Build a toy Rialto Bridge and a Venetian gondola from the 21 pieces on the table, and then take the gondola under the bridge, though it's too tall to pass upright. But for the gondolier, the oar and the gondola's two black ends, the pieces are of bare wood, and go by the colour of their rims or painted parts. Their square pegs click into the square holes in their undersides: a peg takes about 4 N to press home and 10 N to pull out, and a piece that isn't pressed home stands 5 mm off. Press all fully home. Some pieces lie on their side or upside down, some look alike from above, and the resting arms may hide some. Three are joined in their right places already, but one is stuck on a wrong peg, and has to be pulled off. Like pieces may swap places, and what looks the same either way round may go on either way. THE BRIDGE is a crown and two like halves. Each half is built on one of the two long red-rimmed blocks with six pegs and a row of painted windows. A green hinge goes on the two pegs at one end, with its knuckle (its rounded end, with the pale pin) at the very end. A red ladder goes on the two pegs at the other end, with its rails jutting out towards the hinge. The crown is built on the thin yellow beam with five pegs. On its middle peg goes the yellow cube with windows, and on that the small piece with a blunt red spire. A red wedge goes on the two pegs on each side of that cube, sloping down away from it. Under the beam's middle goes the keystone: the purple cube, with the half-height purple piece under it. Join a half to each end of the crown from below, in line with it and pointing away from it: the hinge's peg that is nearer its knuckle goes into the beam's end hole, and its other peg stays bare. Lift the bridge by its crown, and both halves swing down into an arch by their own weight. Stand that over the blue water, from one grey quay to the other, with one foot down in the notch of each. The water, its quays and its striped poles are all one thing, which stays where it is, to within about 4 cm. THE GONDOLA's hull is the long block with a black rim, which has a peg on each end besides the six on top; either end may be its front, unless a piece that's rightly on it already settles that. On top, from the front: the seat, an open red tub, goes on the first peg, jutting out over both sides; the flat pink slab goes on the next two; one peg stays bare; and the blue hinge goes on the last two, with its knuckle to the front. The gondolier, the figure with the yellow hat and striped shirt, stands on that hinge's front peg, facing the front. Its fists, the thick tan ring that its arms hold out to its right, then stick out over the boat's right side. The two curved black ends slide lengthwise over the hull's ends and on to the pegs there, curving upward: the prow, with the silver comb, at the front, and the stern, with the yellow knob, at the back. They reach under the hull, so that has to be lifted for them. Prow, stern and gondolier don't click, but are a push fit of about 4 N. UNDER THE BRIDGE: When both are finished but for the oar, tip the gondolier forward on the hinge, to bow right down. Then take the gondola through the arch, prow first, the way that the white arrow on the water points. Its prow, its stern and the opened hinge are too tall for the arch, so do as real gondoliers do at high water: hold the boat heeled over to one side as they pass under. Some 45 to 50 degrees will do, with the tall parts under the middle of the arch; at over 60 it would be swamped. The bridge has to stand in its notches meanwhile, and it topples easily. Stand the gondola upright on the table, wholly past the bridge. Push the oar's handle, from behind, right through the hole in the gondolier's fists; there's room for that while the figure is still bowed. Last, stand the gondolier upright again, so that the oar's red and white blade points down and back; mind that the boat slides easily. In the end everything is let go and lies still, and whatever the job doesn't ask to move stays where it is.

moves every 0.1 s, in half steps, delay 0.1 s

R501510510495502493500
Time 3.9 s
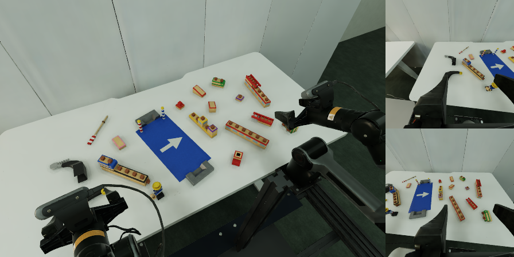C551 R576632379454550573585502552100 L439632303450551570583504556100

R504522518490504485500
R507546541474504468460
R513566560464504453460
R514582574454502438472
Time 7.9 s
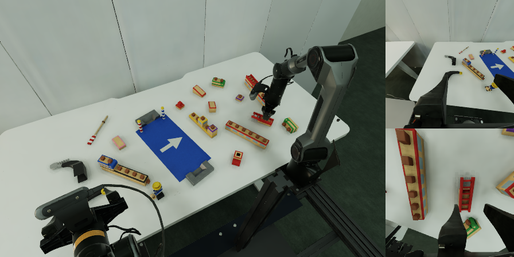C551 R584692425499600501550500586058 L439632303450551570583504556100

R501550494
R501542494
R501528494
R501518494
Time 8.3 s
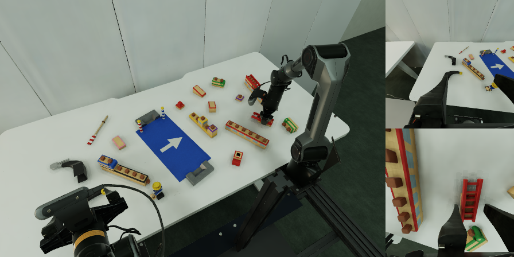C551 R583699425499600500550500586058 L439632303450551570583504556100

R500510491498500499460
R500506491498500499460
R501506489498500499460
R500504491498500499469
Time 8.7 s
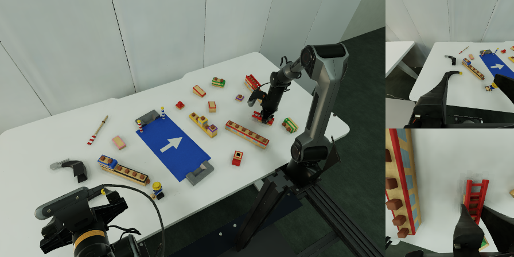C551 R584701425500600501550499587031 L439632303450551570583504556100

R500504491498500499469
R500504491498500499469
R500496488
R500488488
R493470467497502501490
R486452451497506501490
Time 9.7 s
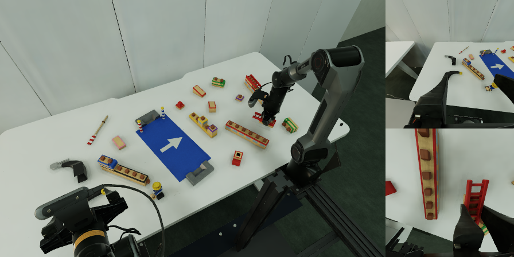C551 R579689410499600502554498584031 L439632303450551570583504556100

R465474401496512500490
R471486423496510500490
R480496453497508501490
R488502473
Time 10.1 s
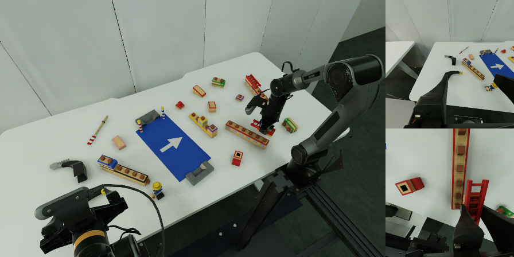C551 R574686398499600501558499581031 L439632303450551570583504556100

R494502485
R497500489
R498500492
R499500493
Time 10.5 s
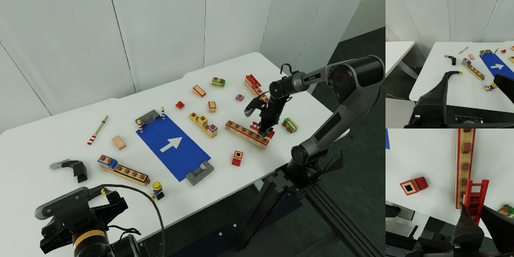C551 R574687396500600500559500580031 L439632303450551570583504556100

R499500493
R498498495
R498498495
R498498495
R498498495
R498498495
R498498495
R498500495
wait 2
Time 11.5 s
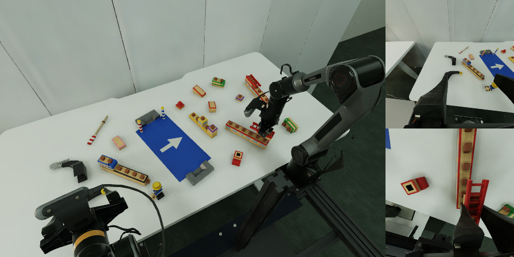C551 R573687395500600500559500580031 L439632303450551570583504556100

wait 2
R498502499
R495504497
R492508493
R490512492
R489512494
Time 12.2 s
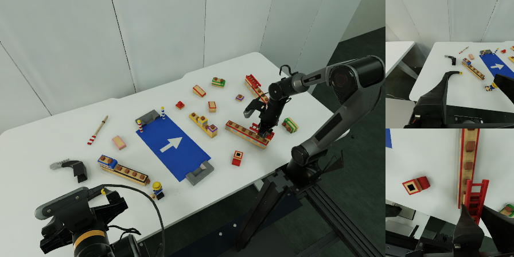C551 R573687394500600500559500580031 L439632303450551570583504556100

R490512497
R495510497
R498506499
R500506500
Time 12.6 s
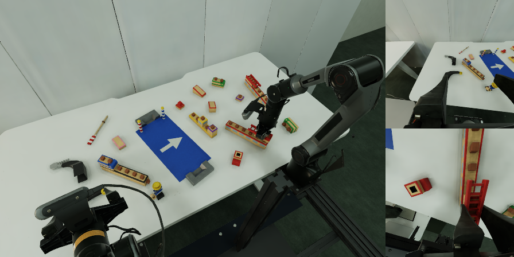C551 R571688393499600500560500580031 L439632303450551570583504556100

R501504503
R501504503
R502504501
R501504503
R501504503
R501504503
R501504503
R502504501
R501504503
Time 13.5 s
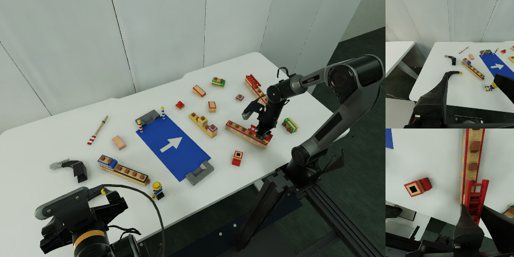C551 R571688393500600500560500580031 L439632303450551570583504556100

hold
hold
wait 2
R499504502
R499506502
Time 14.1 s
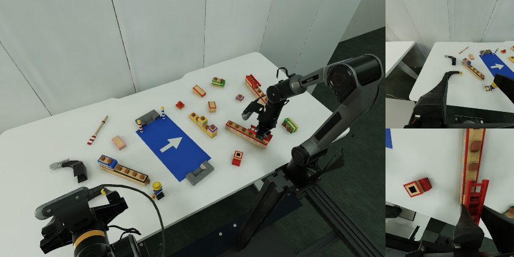C551 R571689393500600500560500580031 L439632303450551570583504556100

R499510502
R500512500497500501490
R500510500
R499506502
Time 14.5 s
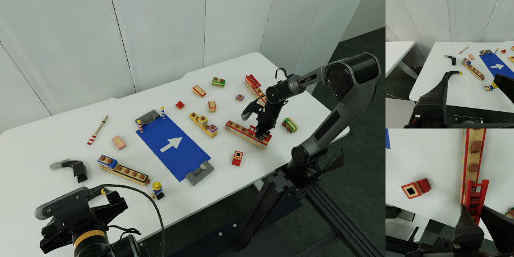C551 R571690394500600500559500581031 L439632303450551570583504556100

R498504504
R497504505500502500490
R496500507
R493498508
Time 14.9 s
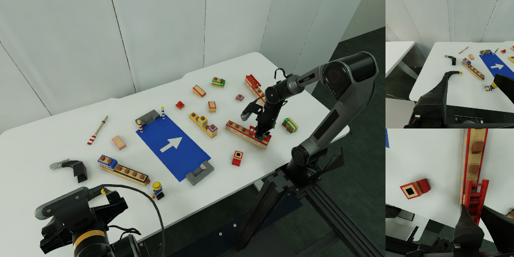C551 R571691394500600499559501581031 L439632303450551570583504556100

R492498510
R494496511504502502490
R496498507
R498502504502502501490
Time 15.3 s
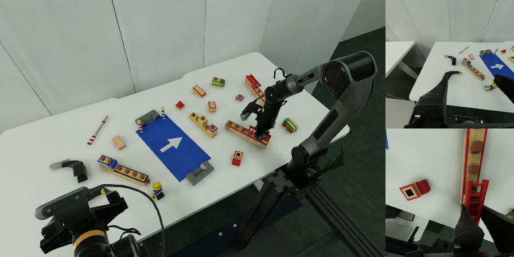C551 R571691395500600499559501580031 L439632303450551570583504556100

R501506498
R504510493498500499490
R506514489496500498490
R509516484495500497490
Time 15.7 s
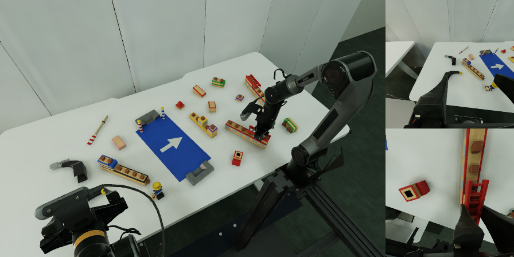C551 R571691395499600500560500580031 L439632303450551570583504556100

R511520481492500498490
R513522475490500497490
R516522470489500496490
R519522465488502493490
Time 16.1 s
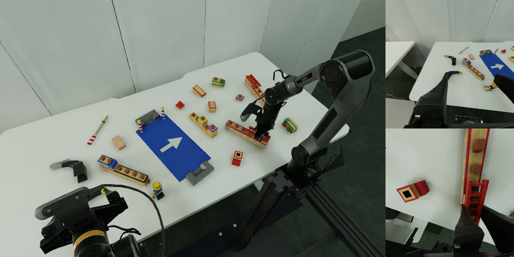C551 R571693395499600500559500581031 L439632303450551570583504556100

R519520465488502493490
R516520466487502495490
R516520466487502495490
R518520467488502493490
R515516472489502494490
R512512477493502496490
R507506488496502498490
R503502495498502499490
R501502498500502500490
R501500498
hold
hold
hold
R502502496
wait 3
R502502496
R500500500500500500490
R499500502
R499500502500500500519
R499500502500500500519
R499500502500500500516
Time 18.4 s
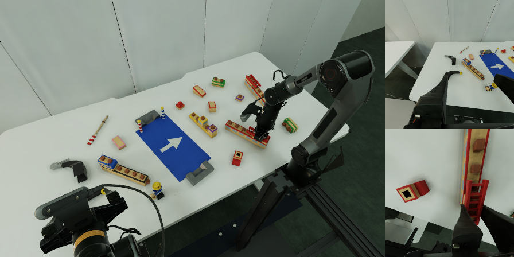C551 R571693395500600500559501581047 L439632303450551570583504556100

hold
hold
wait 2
R500488500
R500478500
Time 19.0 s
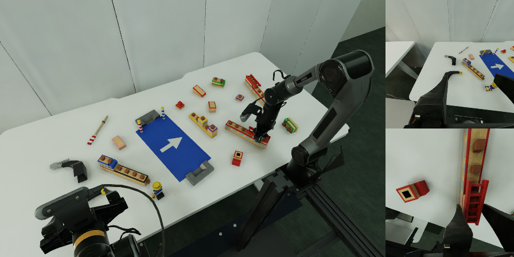C551 R571693395499600500559500581049 L439632303450551570583504556100

R497458505501496498500
R496442511499492497500
R485440535500476491540
R474444556503460486540
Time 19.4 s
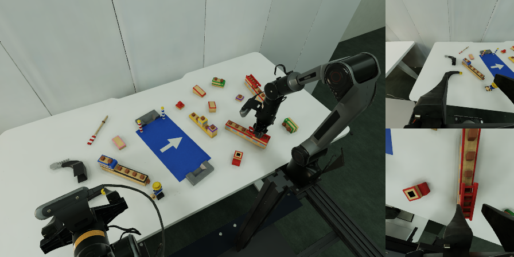C551 R569687398500600501557499582056 L439632303450551570583504556100

R459462592505438478525
R449480614505424473506
R444494631507414470500
R441498637508410468500
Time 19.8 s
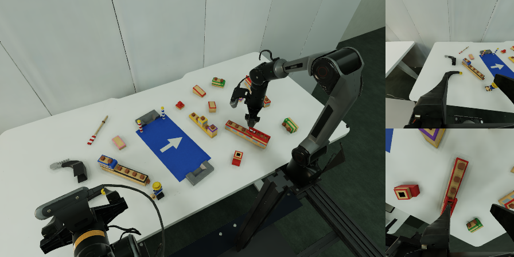C551 R561681415509599507527491596088 L439632303450551570583504556100

R440500638508408465500
R439498640508408464500
R441496641508406464500
R440496643508406464500
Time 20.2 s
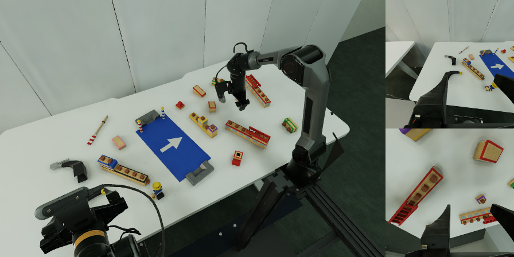C551 R550682439519596521474485595088 L439632303450551570583504556100

R440494643508406464500
R438494642510408465500
R444498631509416466500
R449500623508422468500
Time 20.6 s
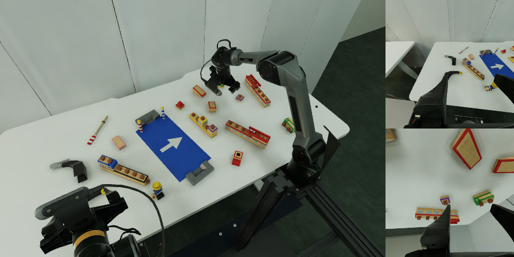C551 R539683464520591537428488568088 L439632303450551570583504556100

R466506595505440473500
R480510574503456479500
R501510544500478487500
R512508525499490493500
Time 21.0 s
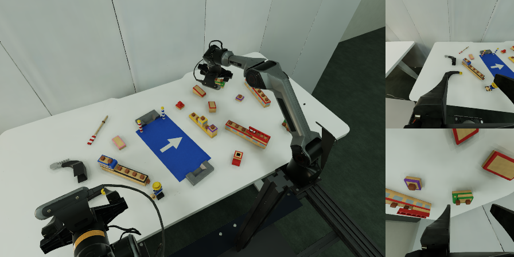C551 R531685481516587548407496537088 L439632303450551570583504556100

R514502508
R511498504
R508494502
R509494500
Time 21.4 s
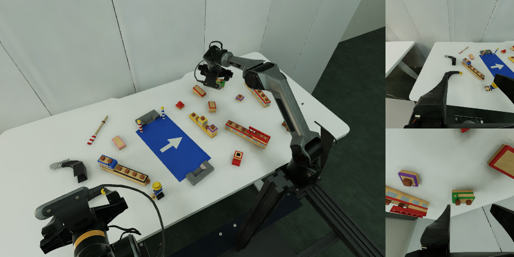C551 R532686482516587547407498536088 L439632303450551570583504556100

R509494500
R509494500
R509494500
R509494500
R509494500
R507494499
R504496500
R503494499
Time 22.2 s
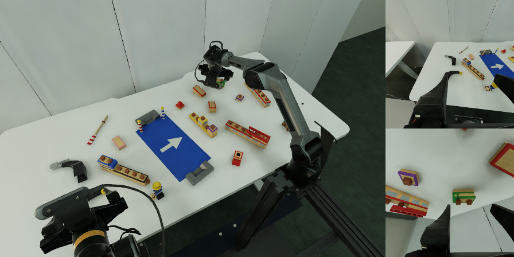C551 R533686482517587547407498536088 L439632303450551570583504556100

R503494499
R503494499
R503494499
R503496499
R503494499
R503496499
R503496499
R503496499
R501496498
R501496498
R501496498
R501496498
hold
R502502501
R504508505
R507522513
R508534518
R511550522
R509556525499500497500
R506548526
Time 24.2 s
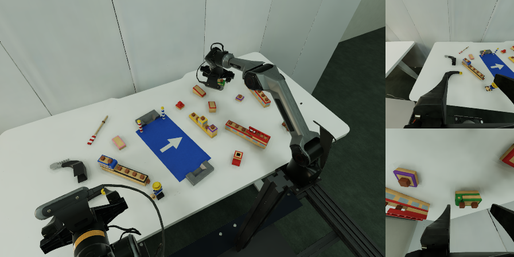C551 R535692485518587546407500538088 L439632303450551570583504556100

R504540523
R502526517
R500516513
R497508510502498501460
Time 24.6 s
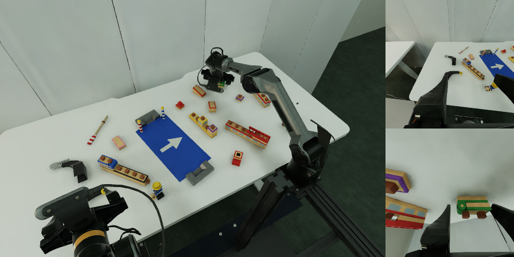C551 R536697487519587546407501538088 L439632303450551570583504556100

R494504506502498501460
R495504504502498501460
R496506503501498503460
R496506503501498503460
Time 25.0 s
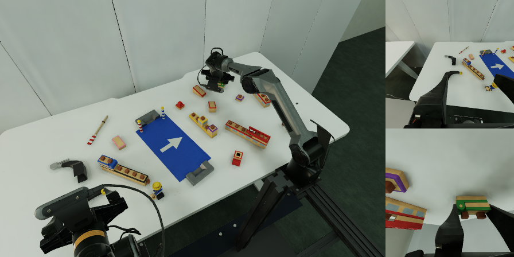C551 R536697488519587546407500537063 L439632303450551570583504556100

R496506503502498501460
R497496501
R500488500499500502490
R518468487499510502490
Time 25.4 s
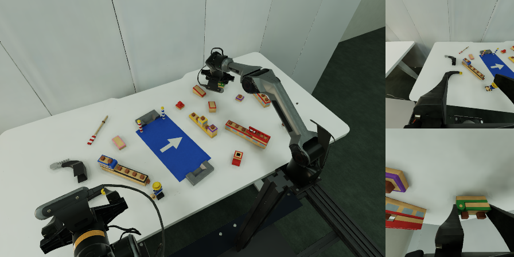C551 R536697488519587546407500537063 L439632303450551570583504556100

R534450475501518503490
R565434456501534503490
R592430441502546501490
R618440426502558501490
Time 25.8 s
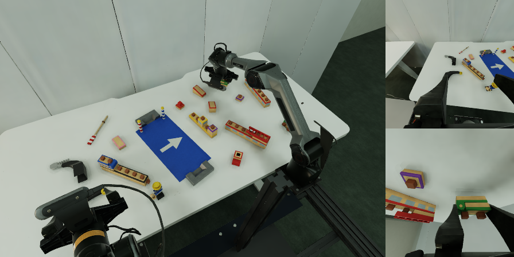C551 R542690483522587543411499546063 L439632303450551570583504556100

R632450417503564499490
R639464412503568499490
R641474408500570500490
R633488415502564501490
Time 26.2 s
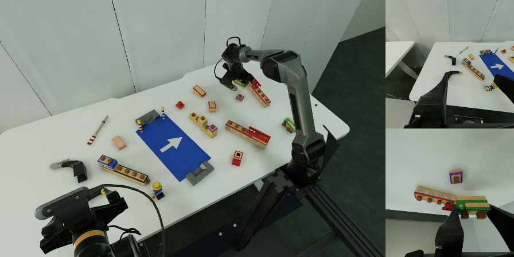C551 R563682469536587533433500574063 L439632303450551570583504556100

R624500424503558499490
R595510443503544499490
R572516460503532499490
R543514480503518499490
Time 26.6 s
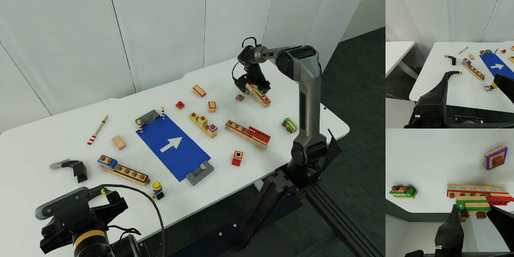C551 R584682456545587519460501592063 L439632303450551570583504556100

R523512495504508500490
R508506502
R503502504
R500500504
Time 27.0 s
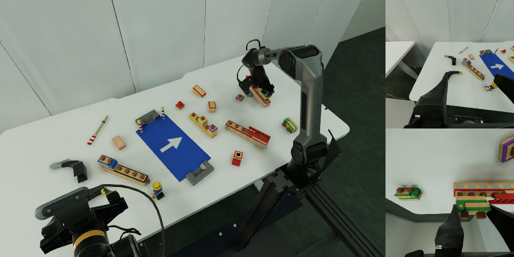C551 R586684455546587518464500593063 L439632303450551570583504556100

hold
hold
hold
hold
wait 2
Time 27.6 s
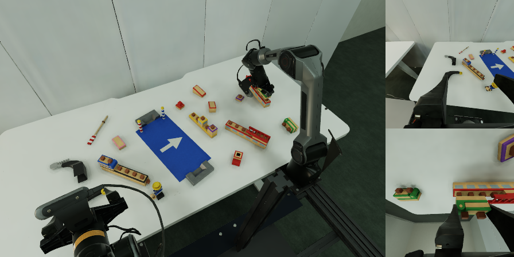C551 R586684455546587519464499593063 L439632303450551570583504556100

hold
hold
R504502497
R507506495497502501490
R510510494
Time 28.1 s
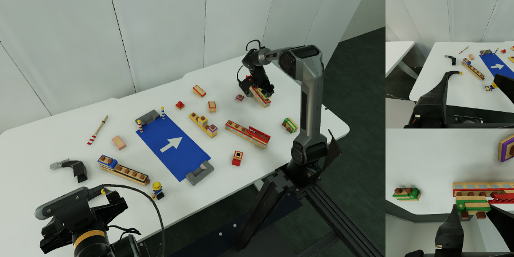C551 R586684455546587519464499593063 L439632303450551570583504556100

R513512493
R507510495
R504506497
hold
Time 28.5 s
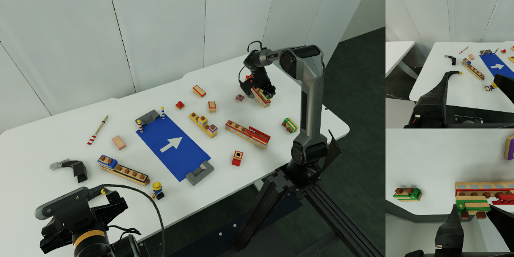C551 R588685454546587518464500593063 L439632303450551570583504556100

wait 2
R501506498
R501508498
R501514498
R500518496
R499524493496502500490
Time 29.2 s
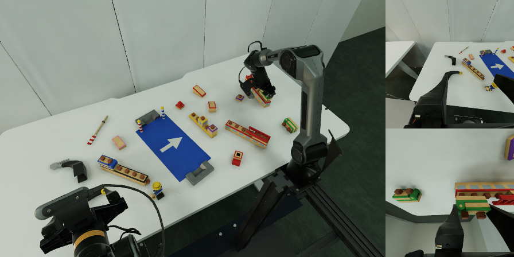C551 R588686454545587518464499593063 L439632303450551570583504556100

R500528491493502501490
R499524493495502502490
R501524494
R500522496
R501522498
R503520499
R504520502
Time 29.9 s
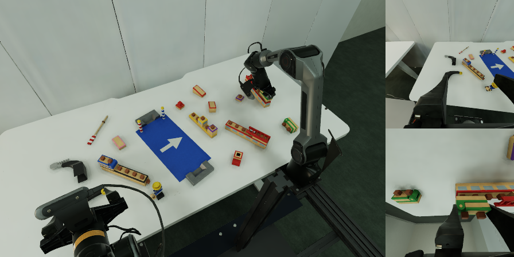C551 R589687455545587518465499594063 L439632303450551570583504556100

R503520499
R502512501497500501490
R500518496496500500490
R499526490
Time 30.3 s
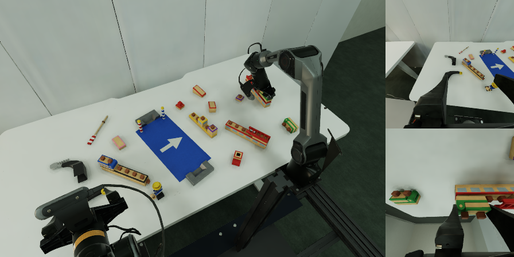C551 R589688455545587517465500594063 L439632303450551570583504556100

R494542481492504502490
R493558471487504502490
R493570458483504502490
R492582448479506505490
R491584445477506505490
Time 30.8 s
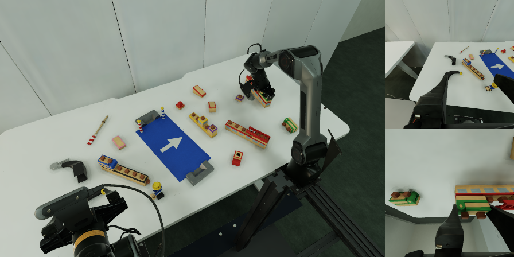C551 R589689455545587517465500594063 L439632303450551570583504556100

R490584444477506505490
R490582444477506505490
R491582445478508506490
R491570454482506504490
R493558462485504503490
R496536477490504501490
R499514493496502498490
R501506498499500497490
R502500501501500498490
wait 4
R500502500
R500500500
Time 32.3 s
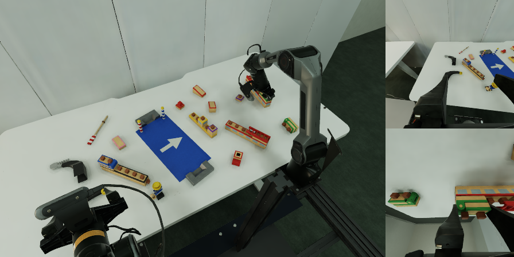C551 R589690455545587517465499594063 L439632303450551570583504556100

R498500499500500500519
R498500499498500499519
R498500499500500500516
hold
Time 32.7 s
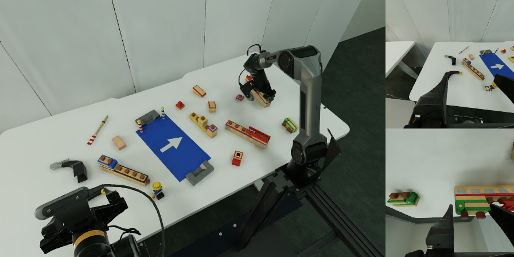C551 R589690455546587518465499594079 L439632303450551570583504556100

hold
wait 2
R494492494
R489484494
R484468487
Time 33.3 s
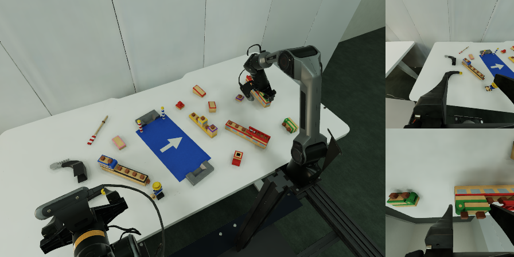C551 R589689455546587518465499594080 L439632303450551570583504556100

R478452477
R486452454497500501509
R496458432496500500509
R521482402
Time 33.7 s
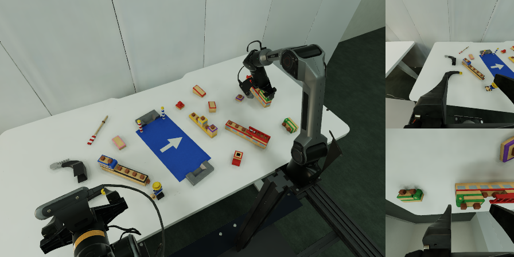C551 R587683451545587519465498593086 L439632303450551570583504556100

R539500382496500500500
R552514371500498500500
R557518374
R556522389
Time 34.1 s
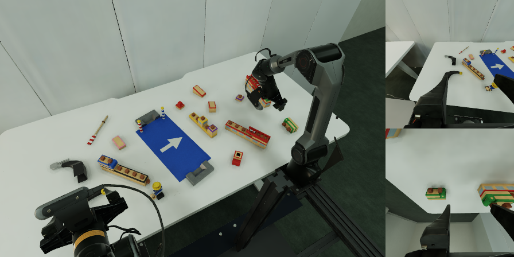C551 R593683431546587517464501593088 L439632303450551570583504556100

R555524403503498499500
R546524432
R537522454
R521516482
